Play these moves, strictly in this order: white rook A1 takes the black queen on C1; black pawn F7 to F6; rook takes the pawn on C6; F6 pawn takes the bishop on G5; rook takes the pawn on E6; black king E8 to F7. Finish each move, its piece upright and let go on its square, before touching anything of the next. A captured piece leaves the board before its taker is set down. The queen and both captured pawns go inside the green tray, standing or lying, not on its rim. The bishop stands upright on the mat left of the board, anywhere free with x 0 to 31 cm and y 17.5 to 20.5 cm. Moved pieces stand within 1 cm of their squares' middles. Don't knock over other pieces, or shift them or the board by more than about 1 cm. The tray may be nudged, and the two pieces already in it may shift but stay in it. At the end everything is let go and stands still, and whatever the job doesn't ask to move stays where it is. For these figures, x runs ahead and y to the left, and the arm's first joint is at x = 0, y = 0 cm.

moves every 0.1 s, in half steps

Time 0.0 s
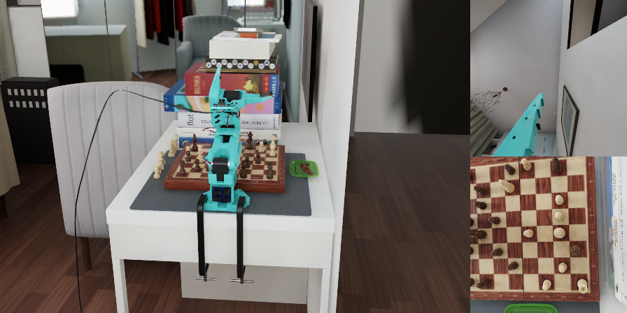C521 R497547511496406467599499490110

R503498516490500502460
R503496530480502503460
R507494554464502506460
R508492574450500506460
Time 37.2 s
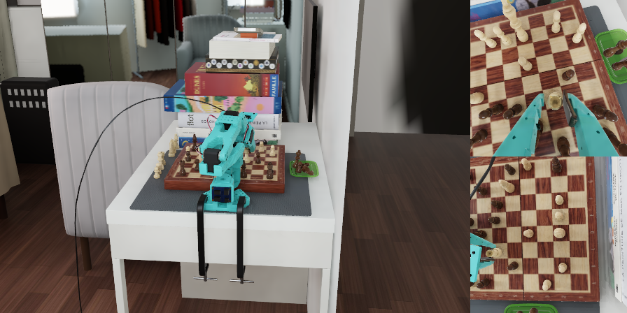C521 R509609550520571567595502470013

R499508496
R500502498498500500490
hold
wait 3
R498506498500498500490
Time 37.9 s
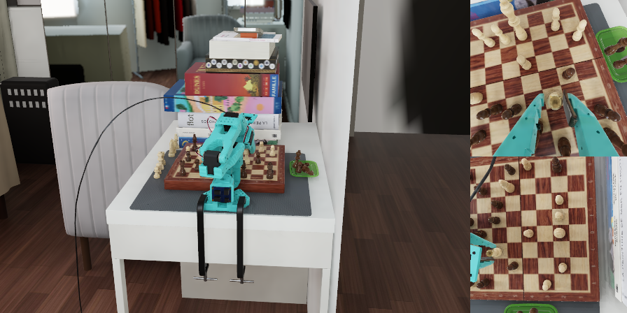C521 R509609550520571567595502469013

R494514499498496500490
R494516499
R498514498
R498508500500498500514
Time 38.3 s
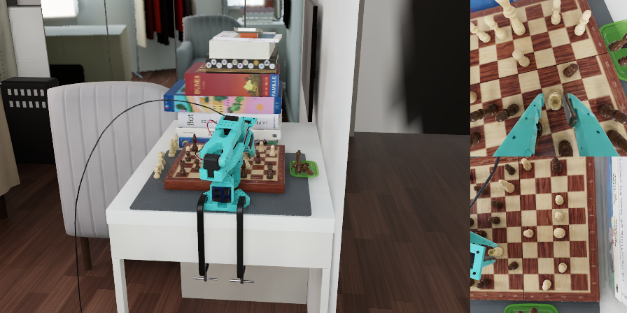C521 R509612550520572567595502469014

R498504500500498500509
R498504500498498500507
hold
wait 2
R496492499502498500500
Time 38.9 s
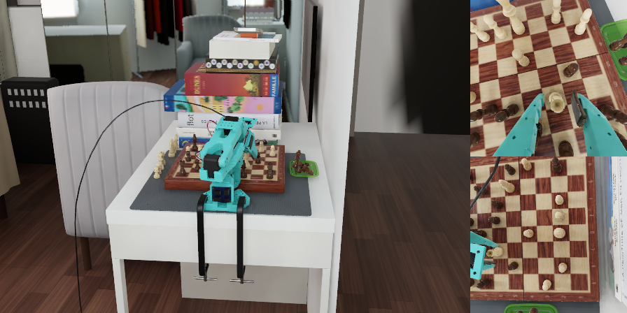C521 R509612550520572566595502469022

R494480499506496499500
R493474495502496500500
R492470491500496500500
R483476497496488501500
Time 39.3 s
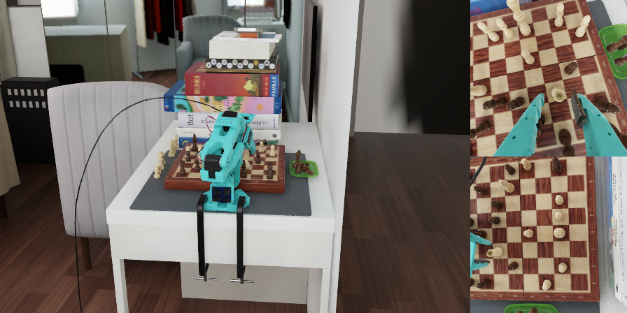C521 R507608549517573566596502473022

R472482505494480503500
R462486514492470503500
R455486520492464501500
R449488523492462501500
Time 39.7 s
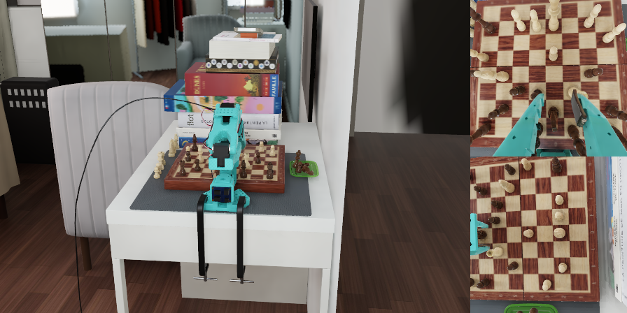C521 R500606551502578563600502494022

R447488523492464501500
R447490521492464501500
R444492519494466499500
R444492519494468499500
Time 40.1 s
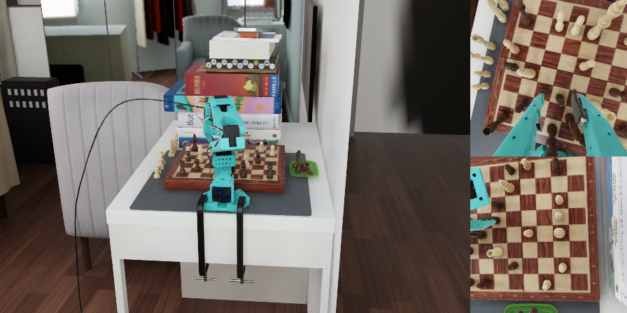C521 R489605555488582556598502518022

R444492519496470499500
R452496518498476500500
R460500515500482500500
R473508508498488500500
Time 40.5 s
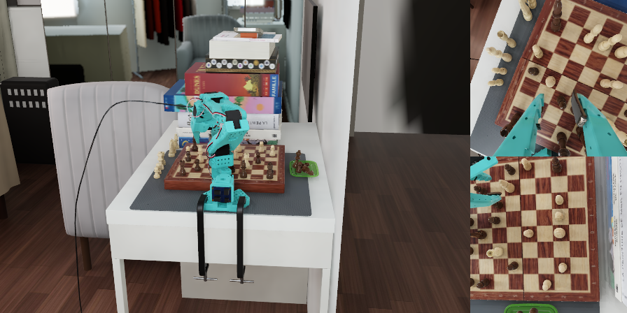C521 R480605557480584551594502533022

R483512505498492498500
R494506503
R502500502
R502496502
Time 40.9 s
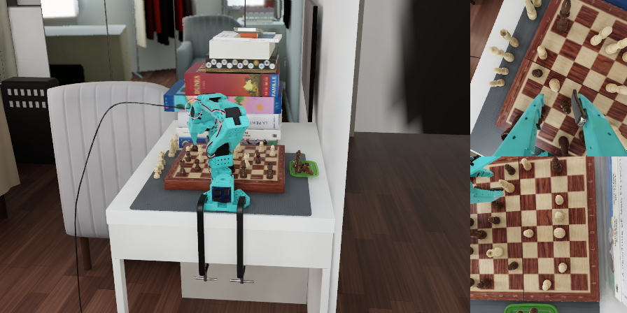C521 R479606558479584550593502535022

R500496502
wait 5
R498508502
R495516505
R495522507
R497530507
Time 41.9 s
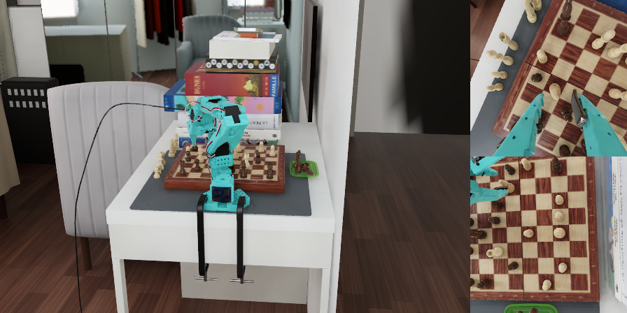C521 R478608560478582552593502536022

R503524508
R509518505498504498500
R504510501498504500478
R504506499498502500478
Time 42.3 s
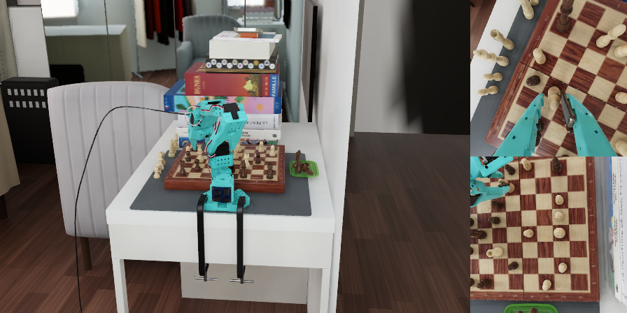C521 R478611560479583552594502535011

R502504502500500500488
R502504500500502500490
R502504500498502500490
R502504500498500500490
R502492500500500500490
R500482502
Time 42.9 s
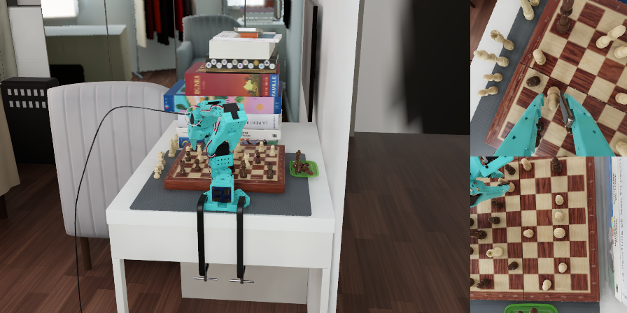C521 R478611560479583551594502535010

R493480497500496500490
R487480494500492500490
R469488483500482500490
R453494475500472502490
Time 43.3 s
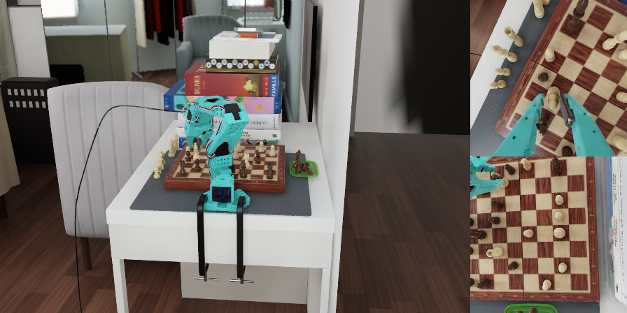C521 R475609558475584549590502543010

R442502465500462500490
R435508460500456500490
R430506457502456502490
R432504454503456504490
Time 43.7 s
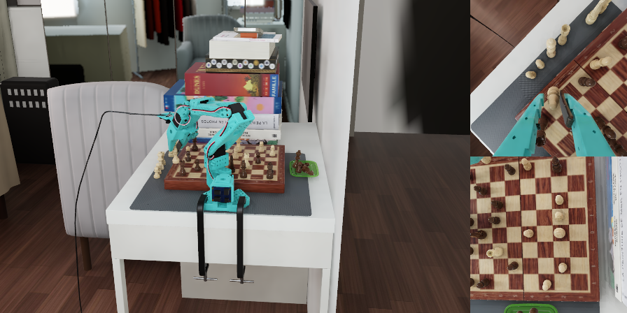C521 R461608551460582541573502568010

R439514451502456500490
R447524450502456498490
R460530456499464496490
R471532462499472494490
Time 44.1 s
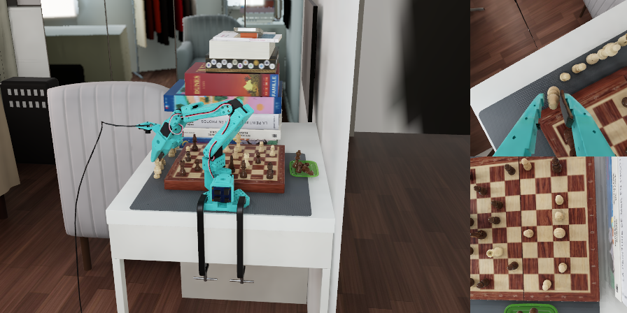C521 R451612542451582530554502584010

R484526474499482494490
R493520483499488496490
R497510494500496500490
R502504502500502498490
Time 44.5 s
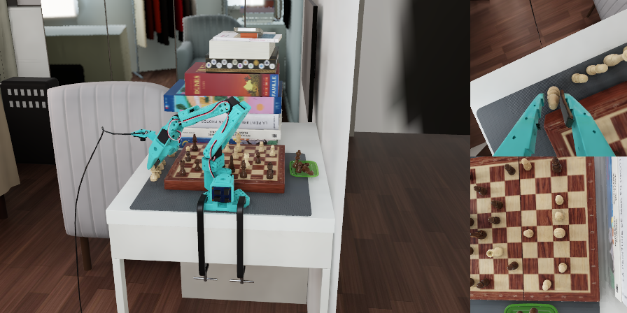C521 R449615539450583526548501588010

hold
hold
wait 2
R500506498
R499514496500498500490
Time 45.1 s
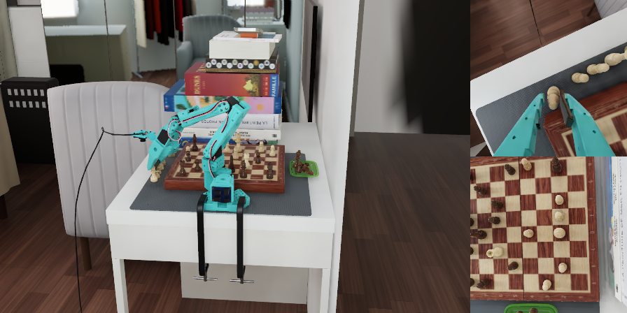C521 R449615539450583526548501588010

R500514498
R504514497
R502508498500498500514
R500504498500500500512
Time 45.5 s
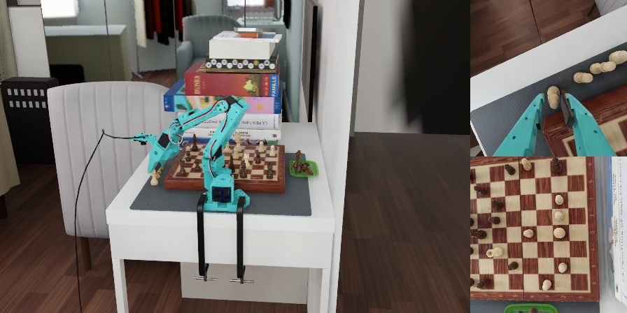C521 R450617539450583526548501588016

R500502500500500500510
hold
hold
hold
hold
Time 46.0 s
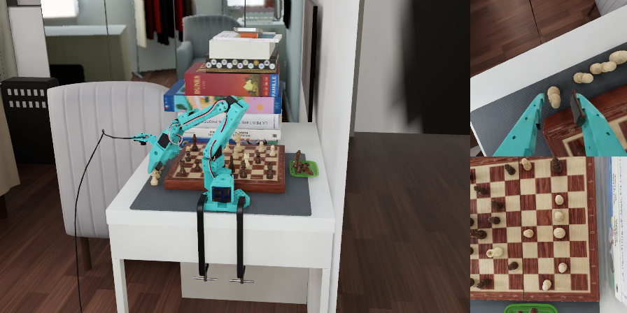C521 R450617539450583526548501588021

R499492496
R497480494500498502500
R501472494
R505466495
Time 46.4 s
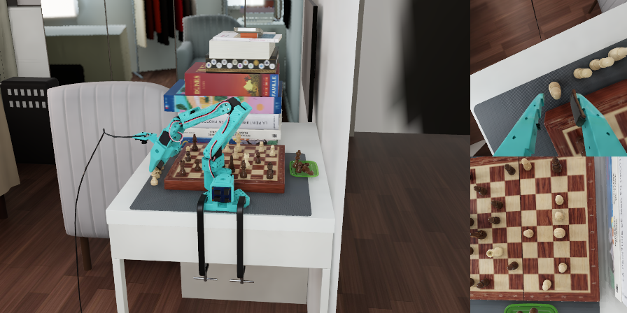C521 R451616538452584525548501588021

R511468502502502500500
R515472508501504496500
R532484521497512484500
R548492533492520473500
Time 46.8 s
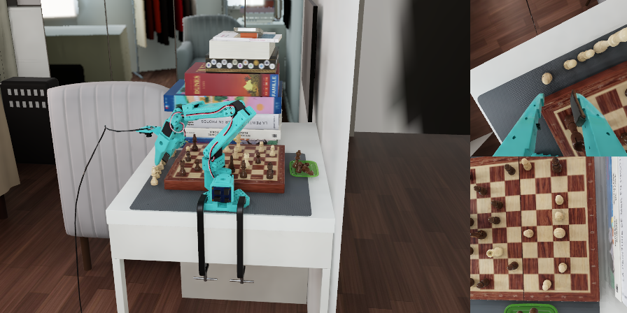C521 R456612540460588525552499586021

R561494539487526468500
R567494538483530468500
R571492535481532473500
R572490533478532475500
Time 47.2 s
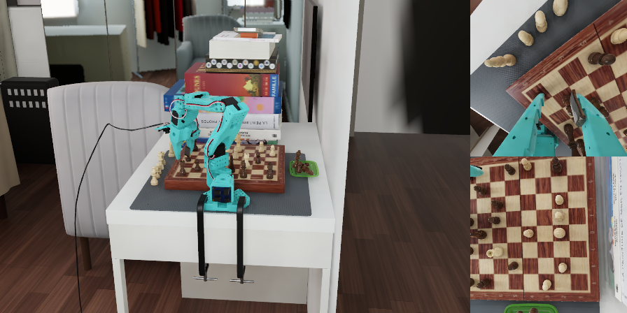C521 R470611547486597519567496574021

R569488527478530479500
R567488524479530483500
R556492519482526489500
R547494515485522492500
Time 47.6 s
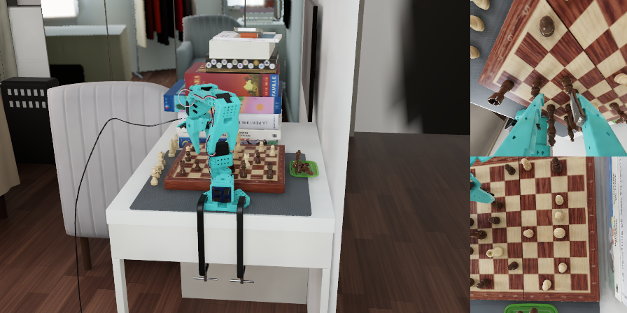C521 R482609551498600506579498561021

R533500513491514497500
R523504515498510500500
R509502507
R498498502
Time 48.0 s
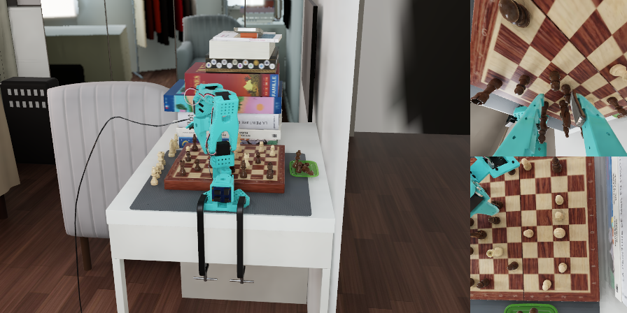C521 R486610552500600502582499557021

R496496503
R498496502
R500496502
R498496502
R498498502
hold
R498496502
R500496502
hold
R498498502
hold
R500496502
R500496502
R498506500500498500500
R498518498
R498522500
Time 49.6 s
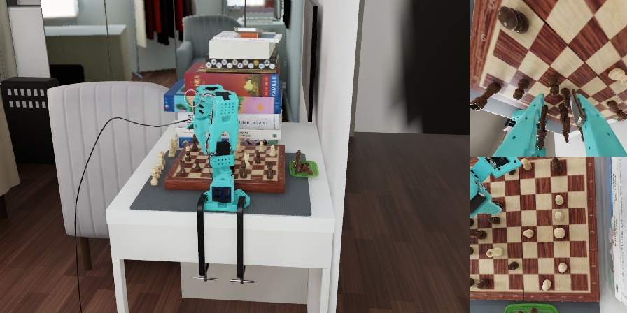C521 R486612553499600504582498557021

R499528496
R502522500498502500500
R506516501
R504508501500502500479
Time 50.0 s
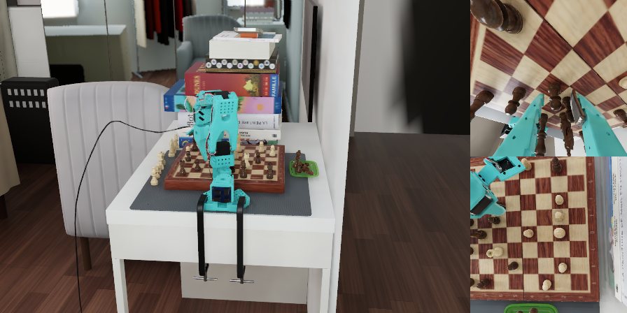C521 R486615553500600504582498557016

R502502500500502500479
R502500500500502500488
R502500500500502500490
R502500500500502500490
R502500500500500500490
R500488502
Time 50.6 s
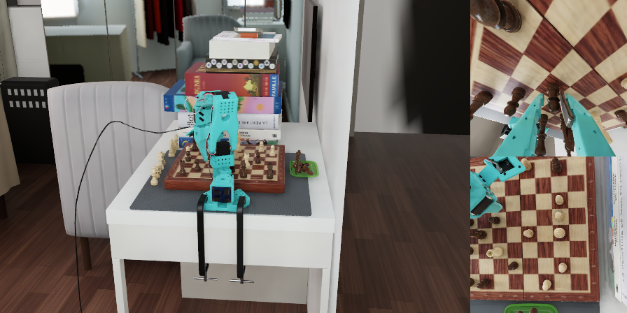C521 R486616553500600503582498557011

R500478502502502502490
R495478505500496500490
R488480512500490500490
R479484522500488500490
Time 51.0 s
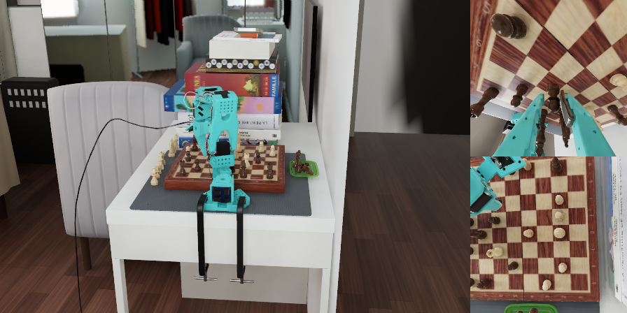C521 R485612555500600503582498558011

R472490527498484498490
R472496527500484498490
R475500522500486500490
R479504520502490500490
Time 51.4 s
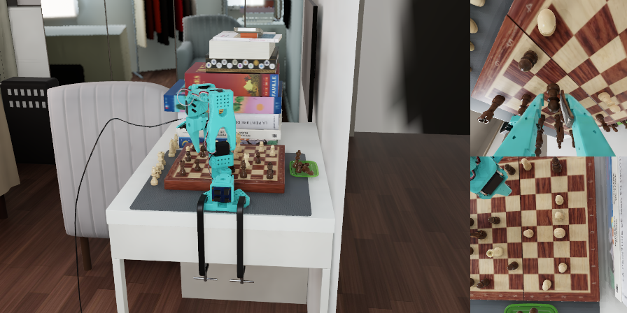C521 R480612560500600503576498565011

R481506519504490501490
R491502510504496501490
R501498504502502502490
hold
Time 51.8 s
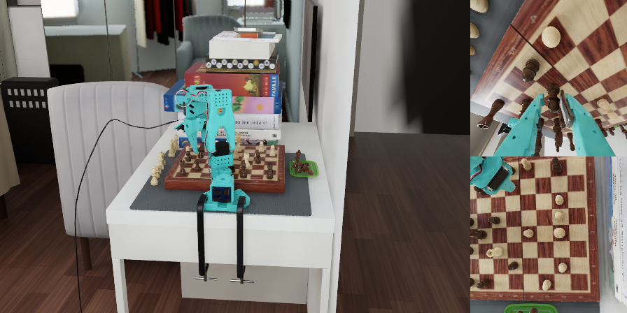C521 R479613561500600503575498567011

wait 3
R500508498500500500490
R501518496
R501518496498498498490
R499514496
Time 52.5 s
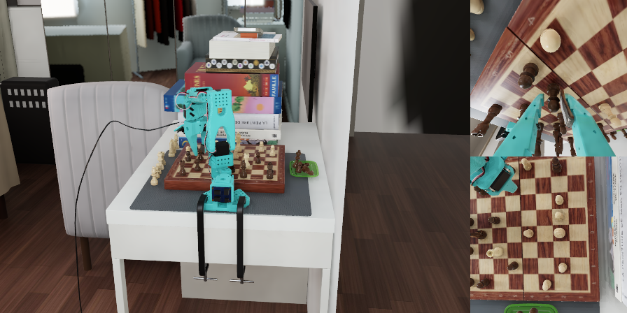C521 R478615562499600505575497567011

R499508496498500498514
R501506496498500498512
R502504498498498498510
hold
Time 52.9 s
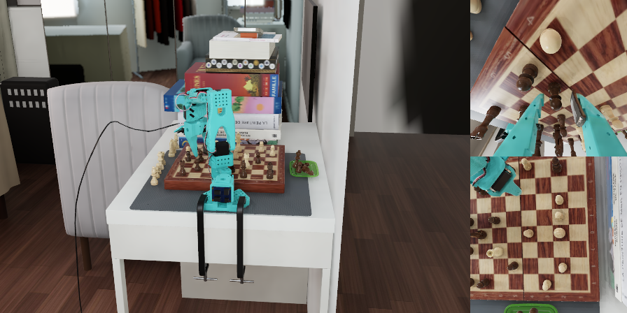C521 R478615562499600505575497567021

hold
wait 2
R495488497
R493478495502496500500
R495470497
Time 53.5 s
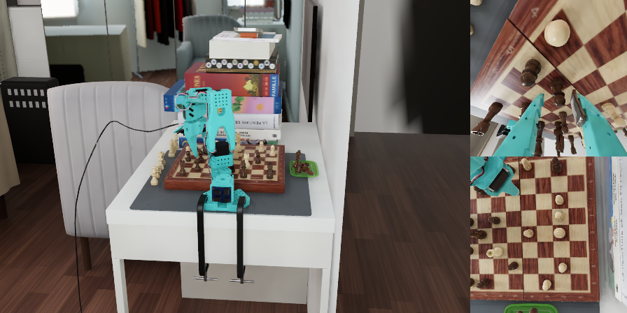C521 R478614560500600502574498567021

R496464501502500500500
R509472492500502500500
R522482484496502499500
R536488474496506499500
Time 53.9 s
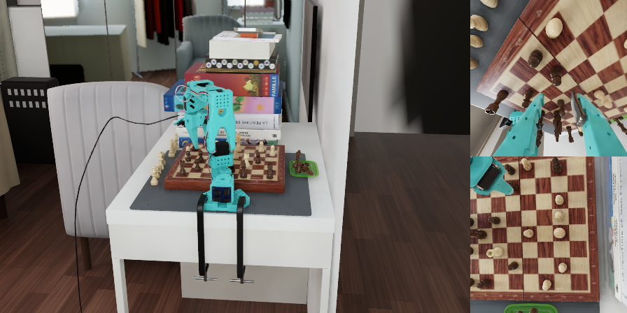C521 R480609559500600503574498567021

R545492468498512500500
R547494468504514501500
R546496470509514503500
R539500475509514503500
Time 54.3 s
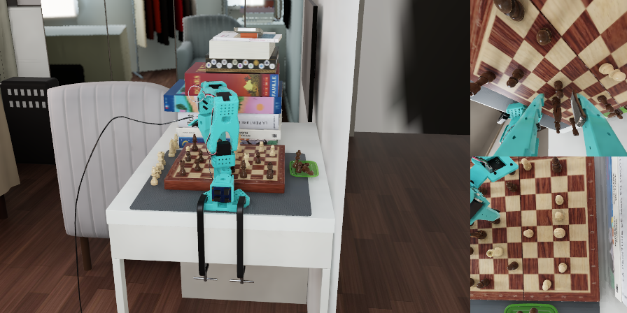C521 R489609552500600504580498560021

R531504481509514503500
R520508489506510501500
R513508496504506501500
R504504499
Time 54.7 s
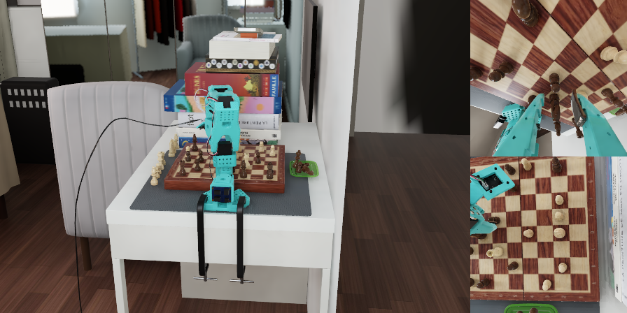C521 R493610550499600507583497556021

R500500498
hold
hold
hold
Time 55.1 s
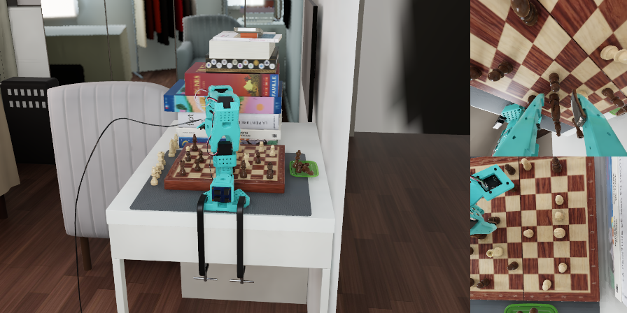C521 R493610550499600507583497556021

hold
hold
hold
R500506500
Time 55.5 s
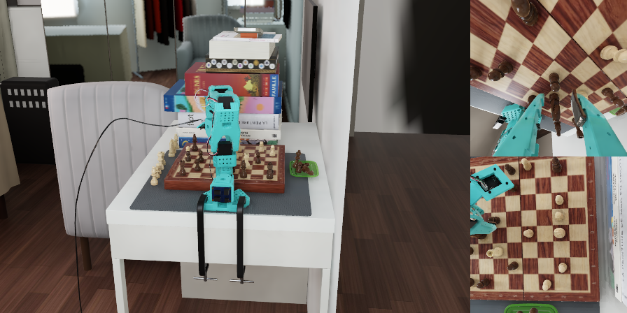C521 R493610550499600507583497556021

R500514498
R500520498498500500500
R500524498496500499500
R502520500
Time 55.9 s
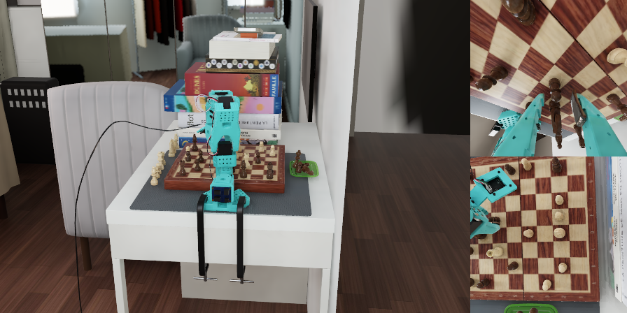C521 R493614550499600508583496556021

R506514499496504499500
R504508501498504500478
R502504500498502500478
R502502498498500500488
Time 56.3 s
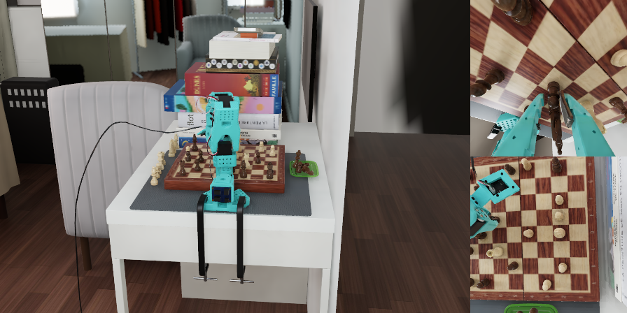C521 R493615551499600508583496555010

R502502498498500500490
R502502498498502500490
R502502498498502500490
R502492500
R502480502500500500490
R509478505498508500490
R516480510496514501490
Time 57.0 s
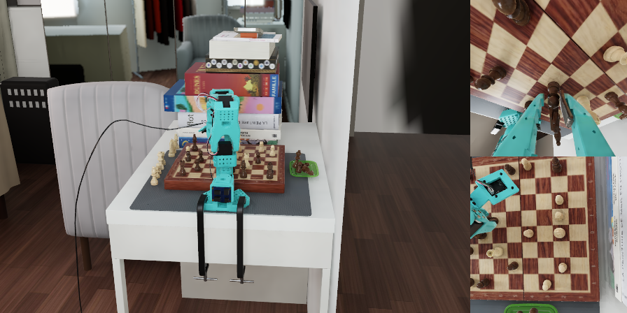C521 R494612551499600507585497553010

R533486517492526499490
R547490525490534500490
R555494527490536502490
R557496527494534501490
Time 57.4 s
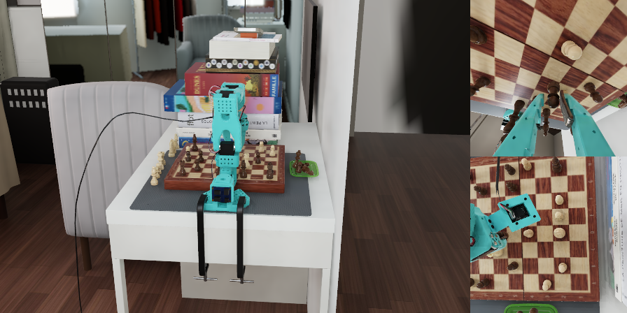C521 R503610556500600502594499533010

R557498527498532500490
R559500527498530500490
R560502523498528500490
R562502520500528500490
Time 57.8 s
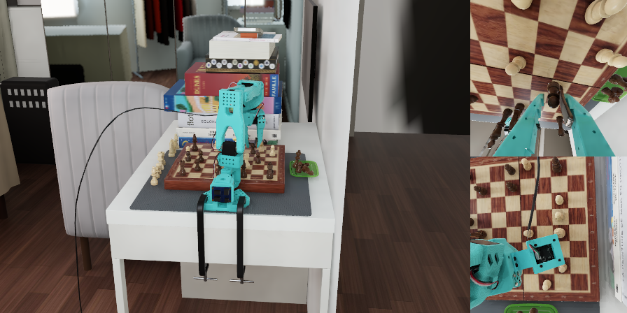C521 R515610562500600503599499512010

R561504514502526500490
R562506510502524500490
R564506510504522499490
R564506508504522497490
